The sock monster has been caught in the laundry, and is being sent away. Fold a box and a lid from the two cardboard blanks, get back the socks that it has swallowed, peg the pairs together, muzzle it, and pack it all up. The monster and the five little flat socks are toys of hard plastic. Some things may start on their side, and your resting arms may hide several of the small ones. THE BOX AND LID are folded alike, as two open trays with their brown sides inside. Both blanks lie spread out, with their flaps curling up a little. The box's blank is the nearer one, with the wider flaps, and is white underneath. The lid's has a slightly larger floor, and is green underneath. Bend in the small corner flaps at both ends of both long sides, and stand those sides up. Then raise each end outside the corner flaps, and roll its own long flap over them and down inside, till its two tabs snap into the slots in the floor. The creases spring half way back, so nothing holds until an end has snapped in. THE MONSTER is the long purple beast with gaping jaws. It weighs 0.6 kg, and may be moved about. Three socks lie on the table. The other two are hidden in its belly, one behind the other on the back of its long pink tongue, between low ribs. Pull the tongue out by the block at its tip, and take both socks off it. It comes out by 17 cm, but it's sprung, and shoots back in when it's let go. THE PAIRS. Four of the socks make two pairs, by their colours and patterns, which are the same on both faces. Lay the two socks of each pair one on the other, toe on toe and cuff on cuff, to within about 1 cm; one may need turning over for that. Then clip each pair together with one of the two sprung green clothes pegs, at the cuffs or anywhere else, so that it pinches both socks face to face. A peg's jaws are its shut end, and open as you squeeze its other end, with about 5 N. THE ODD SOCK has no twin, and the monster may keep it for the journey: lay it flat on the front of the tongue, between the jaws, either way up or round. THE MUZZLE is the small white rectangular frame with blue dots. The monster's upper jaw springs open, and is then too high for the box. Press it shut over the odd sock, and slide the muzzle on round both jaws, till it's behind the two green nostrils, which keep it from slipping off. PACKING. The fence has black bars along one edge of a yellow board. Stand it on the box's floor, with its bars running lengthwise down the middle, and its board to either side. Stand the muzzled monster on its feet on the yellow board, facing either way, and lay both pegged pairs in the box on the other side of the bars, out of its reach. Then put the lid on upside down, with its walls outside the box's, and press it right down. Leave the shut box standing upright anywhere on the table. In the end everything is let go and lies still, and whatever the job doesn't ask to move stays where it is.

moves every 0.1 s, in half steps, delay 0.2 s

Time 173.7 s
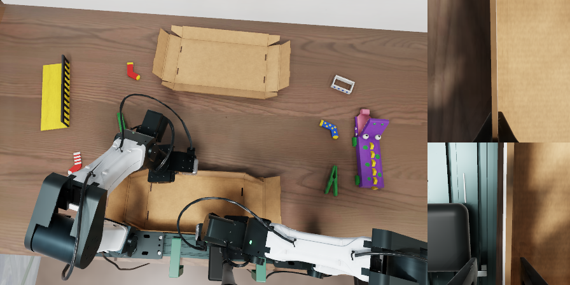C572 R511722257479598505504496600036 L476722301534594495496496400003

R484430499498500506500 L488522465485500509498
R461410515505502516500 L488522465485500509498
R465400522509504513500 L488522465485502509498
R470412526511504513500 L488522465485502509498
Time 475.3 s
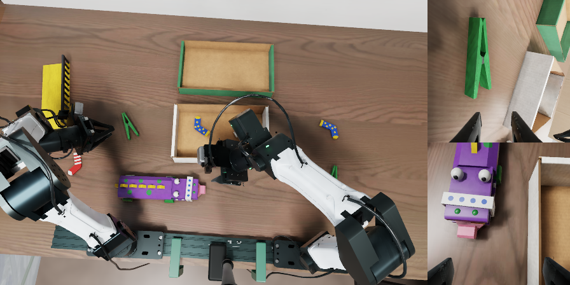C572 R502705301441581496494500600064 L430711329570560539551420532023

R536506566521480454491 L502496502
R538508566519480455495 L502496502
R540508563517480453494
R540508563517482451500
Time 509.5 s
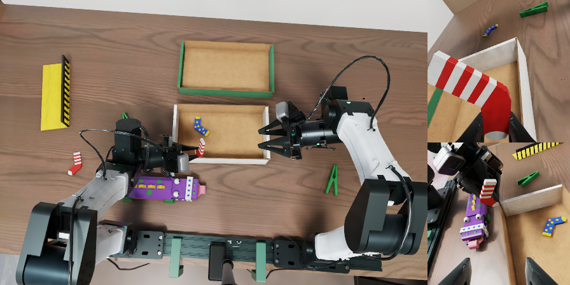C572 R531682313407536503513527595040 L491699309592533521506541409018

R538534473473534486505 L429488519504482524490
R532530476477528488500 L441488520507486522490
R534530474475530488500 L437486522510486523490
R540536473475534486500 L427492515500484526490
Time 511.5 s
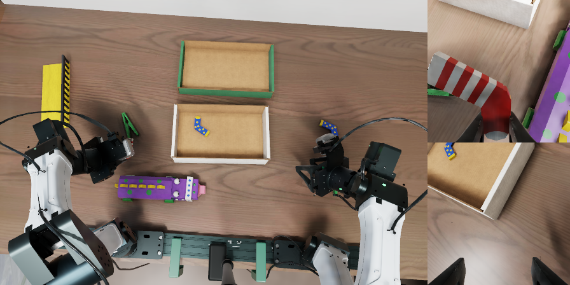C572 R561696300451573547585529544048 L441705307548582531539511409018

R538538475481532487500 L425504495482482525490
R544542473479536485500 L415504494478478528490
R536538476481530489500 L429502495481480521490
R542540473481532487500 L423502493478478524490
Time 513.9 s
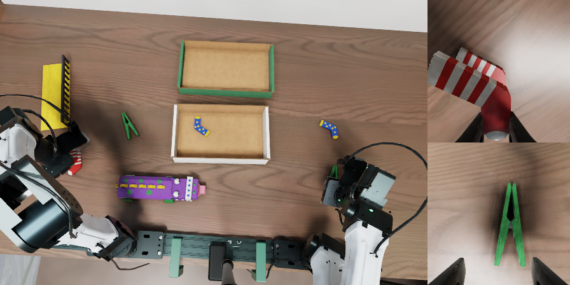C572 R586714290509589545598501478048 L399716304502600501570499428018

R499522486490502501500 L493504488496496502490
R499522486490502501500 L493504490
R497522486490502501500 L495504490
R497520486492500501500 L495504490
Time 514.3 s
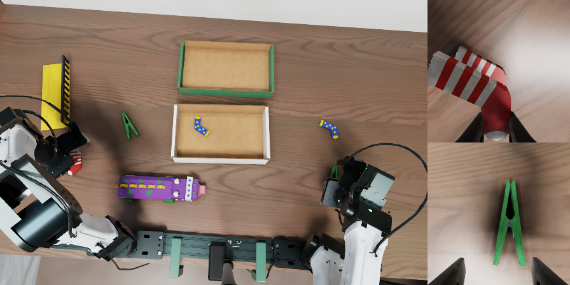C572 R586715290509589544597501478048 L399717304502600500570499429018

R497520486492500501500 L495504490
R497520486492500501500 L495502490
R497520486492500501500 L495502490
R497520486492500501500 L495502492
R497520486492500501500 L495502492
R497520486492500501500 L495502492
R497520486492500501500 L495502492
R497516490492500501500 L495502492
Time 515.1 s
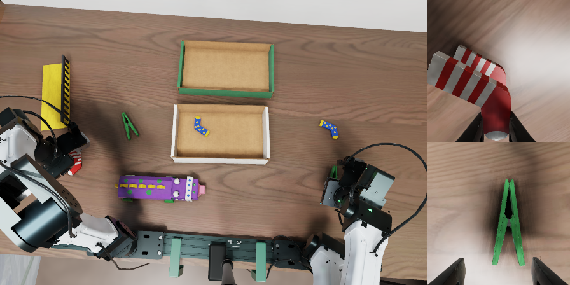C572 R586715290509589544597501477048 L399717304502600500570499429018

R498512494 L495502492
R500508496 L498502494
R500504498 L500502496
R498504498
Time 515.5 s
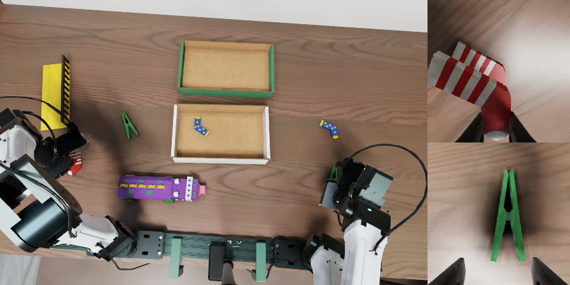C572 R586717288509591541597501476048 L399717303501600499571499429018

R498504498
R498504498
R498504498
R498504498
R498504498
R498504498
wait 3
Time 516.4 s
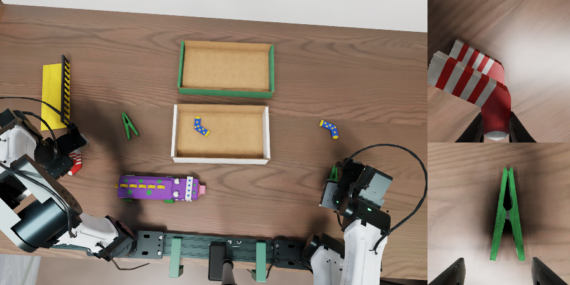C572 R586717288509591540597500476048 L399717303501600499571498430018

hold
R506514502 L498516500
R512524503500502500500 L498526502
R512528499 L500530498498498500490
R510526495498502500500 L500526498
R508522497 L500520498
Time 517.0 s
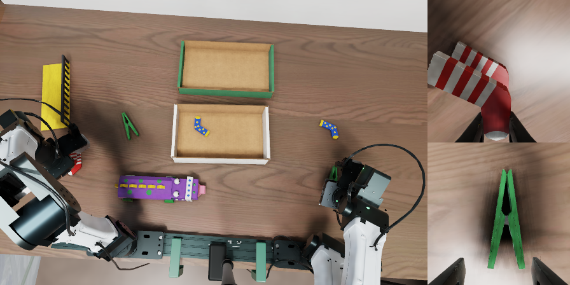C572 R587720289510591541597500476048 L398720303501600499571499430018

R506520496 L500518500
R504518496 L502516498
R504512498 L500512500
R502512498 L502512500
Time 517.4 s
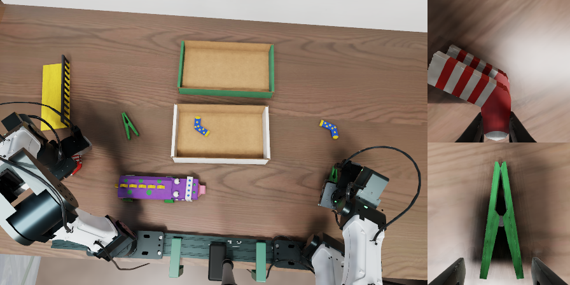C572 R588724289510591540597500474048 L398724303500600499572499430018

R502512498 L500514500
R502512498 L502512498
R502506498 L502506498
hold
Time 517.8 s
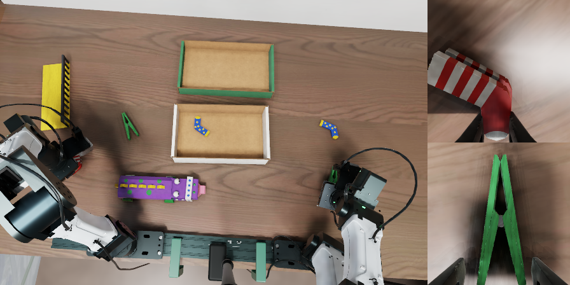C572 R588726289510591540597500475048 L398726303500600499572499430018

hold
R504498500
R504498500
hold
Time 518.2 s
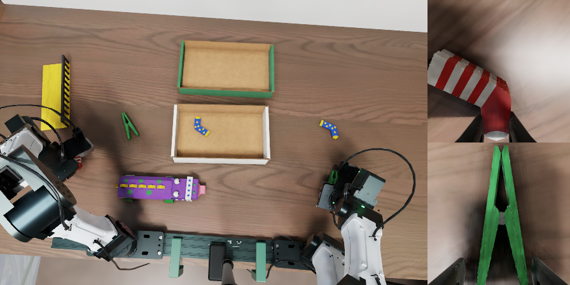C572 R588727288510592539597501474048 L398727303500600498572499430018

hold
hold
R500498502502500502460 L500500502500500500514
R500498502502500502460 L500500502500500500514
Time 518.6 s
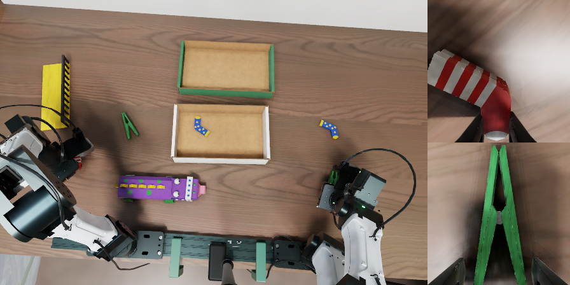C572 R588727288510592539597500475048 L398727303500600498572499430018

R498498502502500502473 L498500500500500500512
R498498502502500502486 L498500502
R498498502500500502486
R496498502500498502486
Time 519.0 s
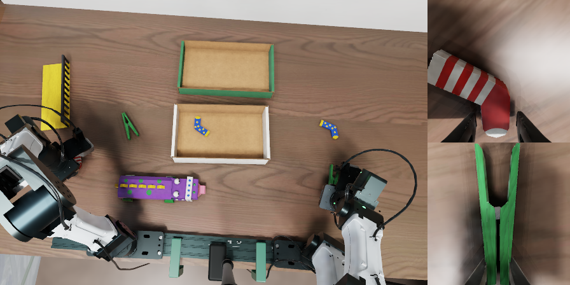C572 R589727288510592539597500474015 L398727303501600498572498430031

R498498504
R498498504
R498498504
R498496504
R498482504 L498506502
R498470504 L498514502
R500458506 L500512500
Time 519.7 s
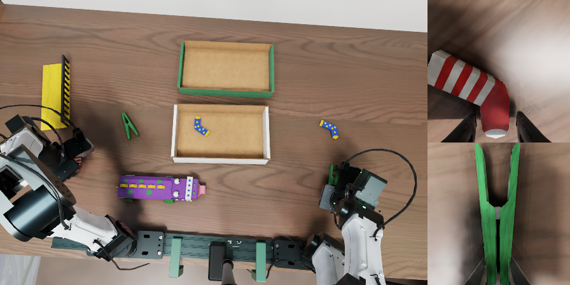C572 R588727288510592539597500475015 L398727303501600498572498430031

R505452514506500498490 L504508496
R509448521510500495490 L506506494
R510450523510500495490 L506504494
R509454519510500497490 L506504494
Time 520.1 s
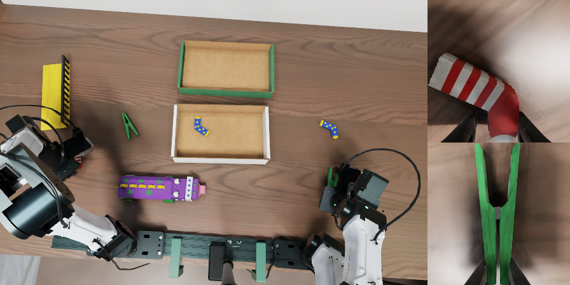C572 R587725285508593535597501475015 L397728304500600499572499430031

R507456520508500497490 L506504494
R507456520510500497490 L506504494
R507456522510500495490 L506506494
R507460520510500497490 L506504494
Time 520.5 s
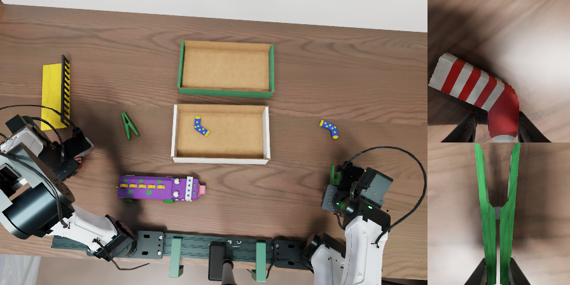C572 R587721286508593536597501475015 L397728304500600499572499430031

R507466520508500497490 L506504494
R505472518508500497490 L506504494
R505474516508500497490 L506504494
R505476516508500497490 L506504494
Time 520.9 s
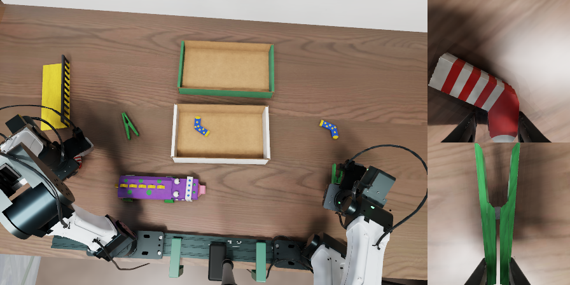C572 R588719286509593536597501475015 L397728304500600499572499430031

R505476516508500497490 L506504494
R505476516506500498490 L506504494
R505476516506500498490 L506504494
R505476516506500498490 L506504494
R505476516508500497490 L506504494
R505476516506500498490 L506504494
R505480514506500498490 L506504494
R505484512 L506504494
R503486510 L506504494
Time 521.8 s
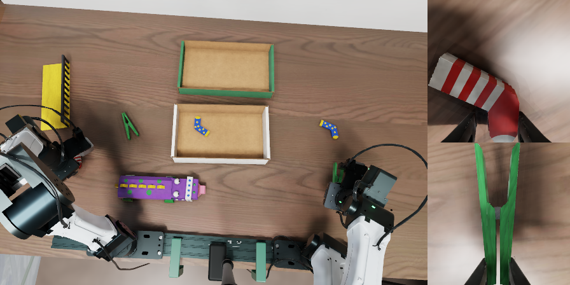C572 R588718287509592537597501475015 L397728304500600499572499430031

R503486510 L506504494
R503486510 L506504494
R503486510 L506504494
R503486510 L506504494
R503486508 L506504494
R500490506 L506504494
R500496504 L506504494
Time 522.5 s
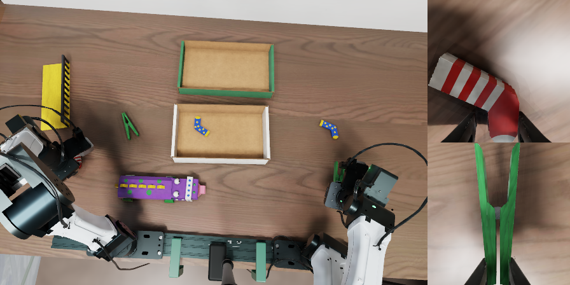C572 R588717288510592538597500475015 L397728304500600499572499430031

L506504494
L506504494
R489490513509490491490 L506504494498500498469
R478480524519480483490 L506504494498500498469
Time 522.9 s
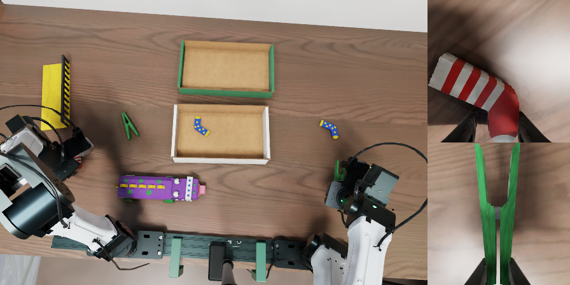C572 R589716288510592539597500475015 L397728304500600499572499430031

R472476528524474476490 L508504493498500496482
R471488520520474475490 L508504493498500496483
R471502512516476475490 L506504494498500498483
R475502514516474473490 L506504494
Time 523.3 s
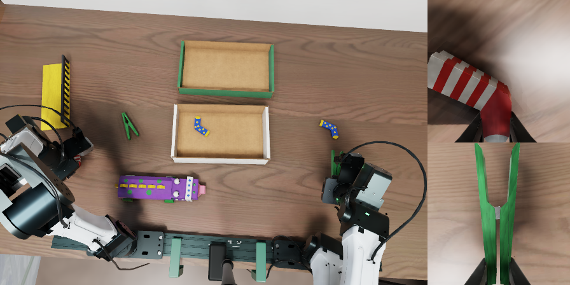C572 R585710294512584553599494487015 L397728304500600499572500430018

R477502514516474471490 L508492493
R477502514516474471490 L507478491
R477502516516472469490 L520454499500508498490
R479504515516472469490 L532430506502516500490
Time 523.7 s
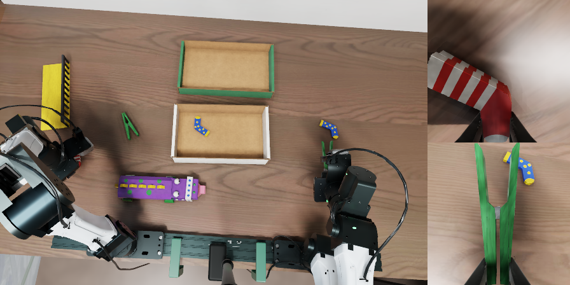C572 R579705299513572568598482501015 L397728304500600499572499431018

R490512507506482476490 L517434519508514505490
R490514505505482478490 L528438534513524507490
R489512509507480478490 L548446535511532507490
R486512507509480479490 L554450530508534505490
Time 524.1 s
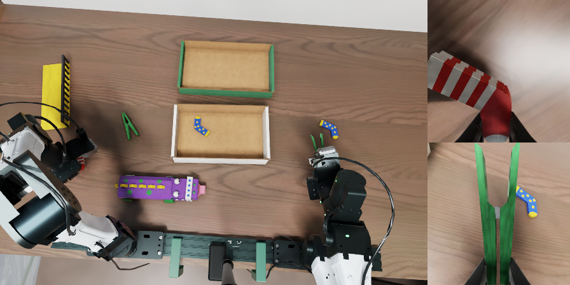C572 R575701303510561578594469512015 L403722301503600496569495428018

R483512509509478477490 L560450526508536505490
R479510511509474477490 L567454520506538504490
R481512509507476480490 L563458518506536502490
R481514509507474478490 L565458516504538502490
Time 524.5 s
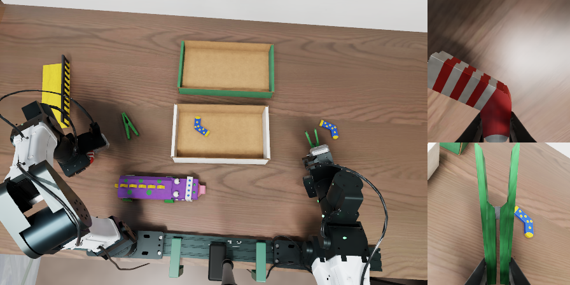C572 R572698306507553585589459518015 L411716306500600498557498418018

R473514512507470478490 L571458513504540502490
R473516510505472480490 L565458518506536502490
R471522510503470480490 L564454522508536503490
R471522510503468480490 L568450524508538503490
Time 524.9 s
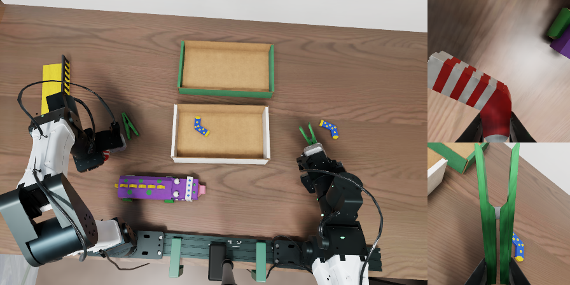C572 R569694310502543590582448524015 L423711307500600497540498408018

R472524508503470482490 L560450526510534503490
R470522508503468482490 L560446530512534501490
R473522510505468480490 L566446530512536501490
R476522508503472482490 L562448528512534501490
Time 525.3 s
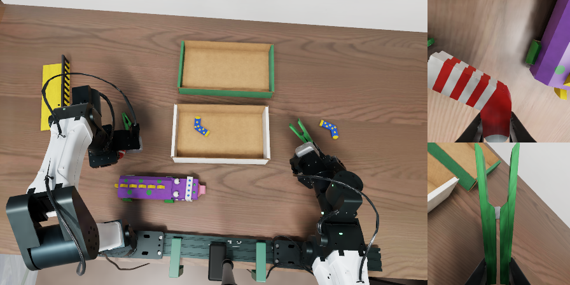C572 R565691313492536593573439531015 L434707309499600497522497403018

R474524508505470480490 L566446526512534501490
R473520510509470479490 L572444525510536501490
R474524508505474482490 L566448526510534499490
R474526506505474480490 L566450526510534499490
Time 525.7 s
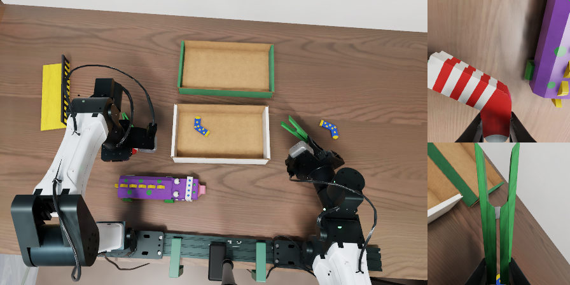C572 R561688317482529594562429534015 L444702311498600498504498400018

R472520508511474479490 L572452523508536499490
R476520506509476481490 L567458520506534500490
R476524504507476480490 L568458522506536500490
R474520506510476477490 L571456519504538500490
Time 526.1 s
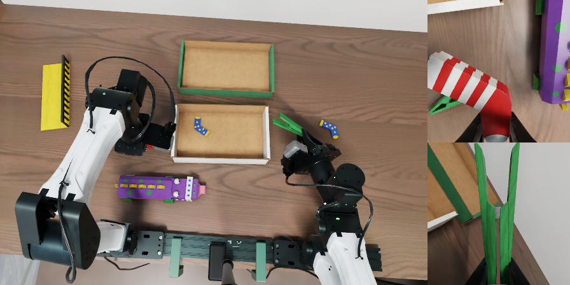C572 R557685320472522593550421534015 L455696314498600502486501401018

R476516506511478479490 L567458520506536500490
R476516508513478479490 L569458519506538500490
R473510510517478479490 L573454517504540500490
R476510508515480481490 L569458517504538500490
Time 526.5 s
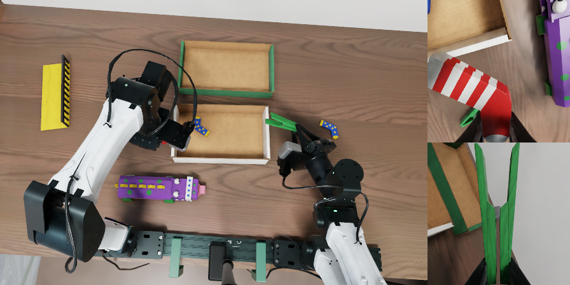C572 R554684323464517591539414532015 L466691317498600503470502405018

R474510508515480481490 L571458517506538500490
R473502510519478479490 L575456517506540500490
R475502510517480481490 L569458515506538500490
R473494512521480479490 L571458515504538500490
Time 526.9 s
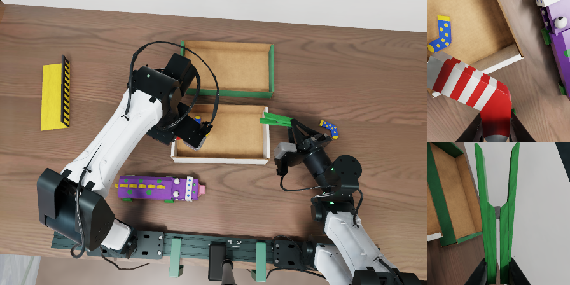C572 R551683326456511589528407525015 L477686319498600503453502412018

R469488516525480478490 L573456515504540500490
R473492514523482480490 L569460515504538498490
R469492516523480478490 L545472509504528498490
R465490518526476476490 L520482503504518498490
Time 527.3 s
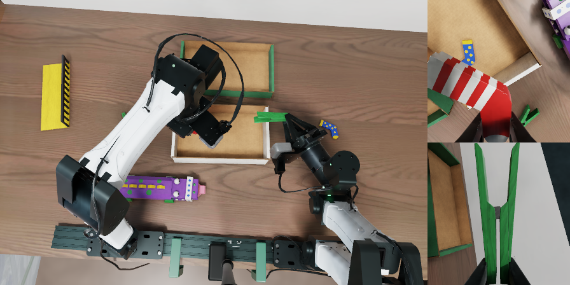C572 R547681329449504586517403515015 L488681322498600504438503422018

R451486513528478476490 L510486497502512500490
R444494506523480478490 L510486497502510500490
R458502499515486485490 L510486497502508498490
R468504498509494491490 L510486499502508498490
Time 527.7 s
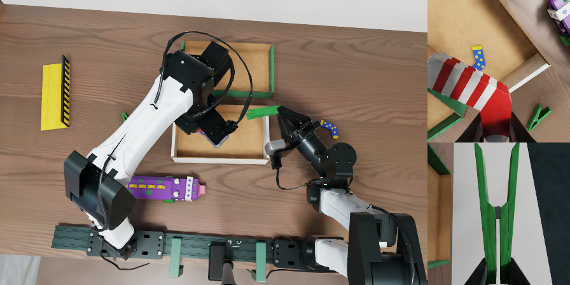C572 R541678332440498580506400502015 L491680323499600505433503426018

R470506494504498494490 L510486499502508498490
R470506494 L510486499502506498490
R486506499 L510486497502506498490
R492504501502508498490 L510486497502506498490
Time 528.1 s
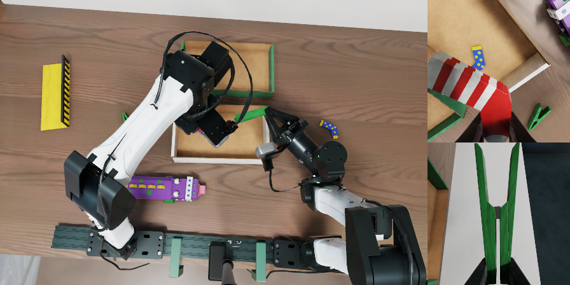C572 R533677331434496575502400497015 L491680323499600505433503426018

R494502500502508498490 L510486497502506498490
R492504497502506498490 L510486497502506498490
R492504497502506500490 L510486497502506498490
R492504497500506500490 L508488499502506498490
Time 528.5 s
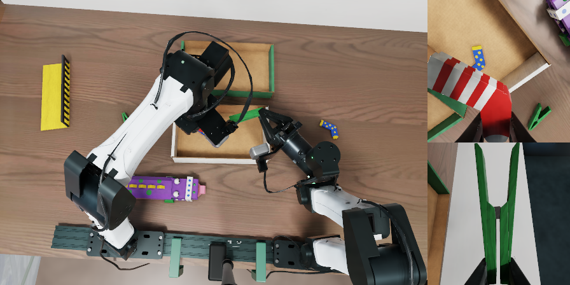C572 R530677330433497575501400497015 L491680323499600505433503426018

R492508497498506498490 L506494500
R500510498498508498490 L502496498
R504506500500508498490 L502498498
R508504499500506500490
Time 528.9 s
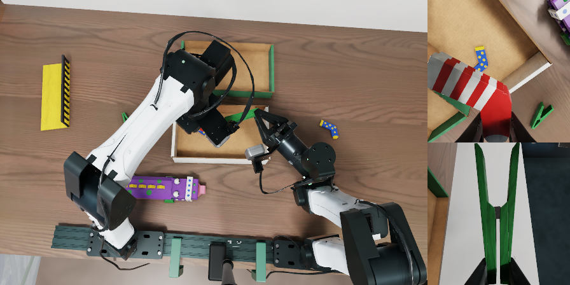C572 R528677330433496574501400496015 L492679323499600506431504427018

R506504498
R506504498
R506504498
R506504498
R506504498
R506504498
R506506498
R504506496
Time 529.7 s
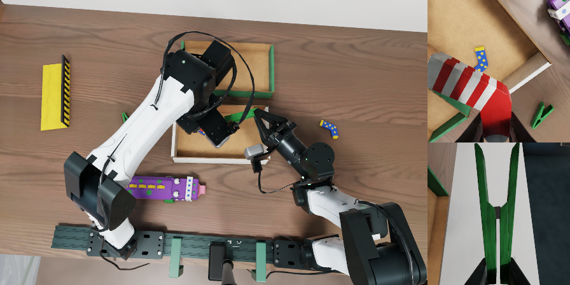C572 R528677330434496575501400496015 L492679323499600506431504428018

R504508496
R504508494
R502508494
R502508494
